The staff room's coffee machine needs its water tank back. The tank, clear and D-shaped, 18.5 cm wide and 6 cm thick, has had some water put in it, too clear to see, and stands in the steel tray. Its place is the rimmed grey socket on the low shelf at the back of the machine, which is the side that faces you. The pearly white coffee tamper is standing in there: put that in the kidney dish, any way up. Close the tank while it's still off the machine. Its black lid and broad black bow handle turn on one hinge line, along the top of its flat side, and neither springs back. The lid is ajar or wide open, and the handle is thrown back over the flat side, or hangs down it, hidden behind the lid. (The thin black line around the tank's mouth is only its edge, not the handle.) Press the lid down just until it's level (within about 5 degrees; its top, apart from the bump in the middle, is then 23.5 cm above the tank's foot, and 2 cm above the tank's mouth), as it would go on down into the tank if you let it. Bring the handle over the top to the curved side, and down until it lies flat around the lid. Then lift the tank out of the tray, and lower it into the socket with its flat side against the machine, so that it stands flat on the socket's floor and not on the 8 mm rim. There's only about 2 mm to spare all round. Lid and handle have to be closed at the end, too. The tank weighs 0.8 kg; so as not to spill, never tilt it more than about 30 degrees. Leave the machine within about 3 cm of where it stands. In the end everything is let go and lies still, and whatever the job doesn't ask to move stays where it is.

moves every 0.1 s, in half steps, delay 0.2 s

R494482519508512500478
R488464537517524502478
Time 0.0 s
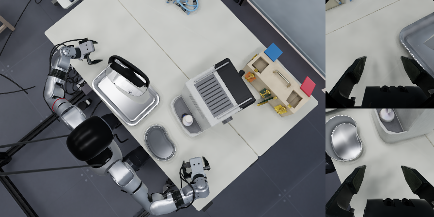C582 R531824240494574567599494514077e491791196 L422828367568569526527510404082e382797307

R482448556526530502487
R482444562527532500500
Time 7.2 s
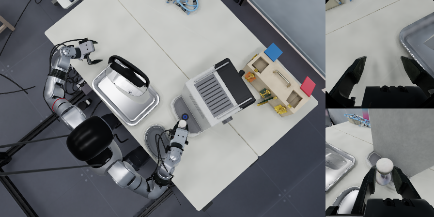C582 R516810276524542588596503473032e486808205 L422828367568569526527510404082e382797307

R440506453504458498490
R438508452503458500490
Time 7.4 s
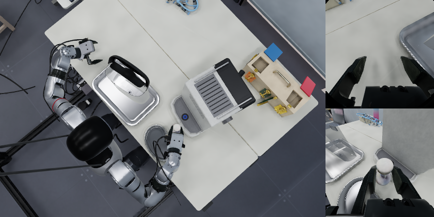C582 R511811272512541591599504485032e482805199 L422828367568569526527510404082e382797307

R440510451501458499490
R442514448500460500490
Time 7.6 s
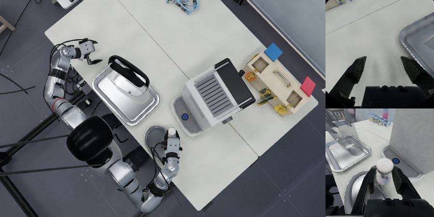C582 R505812268500539592600503499032e479803194 L422828367568569526527510404082e382797307

R444518449500462500490
R451520453499466501490
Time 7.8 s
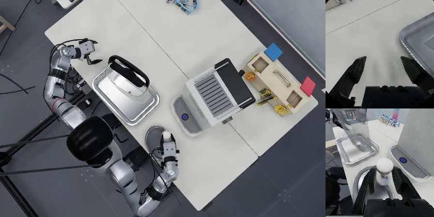C582 R499812264488539591599502512032e476802191 L422828367568569526527510404082e382797307

R466516463499478501490
R477524474499488504490
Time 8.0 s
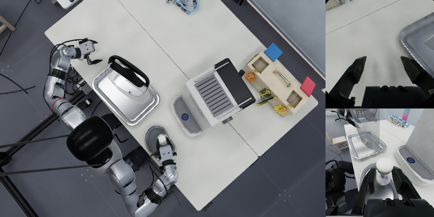C582 R494814260476539589597501525032e473800189 L422828367568569526527510404082e382797307

R483532480497496506490
R486538482496498507490
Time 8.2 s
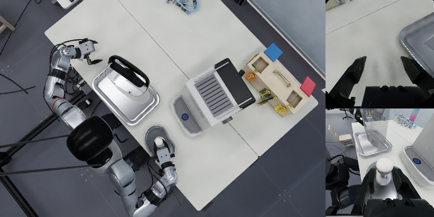C582 R492814259473538588596500529032e472801189 L422828367568569526527510404082e382797307

R486536482496498507490
R491526486496500507490
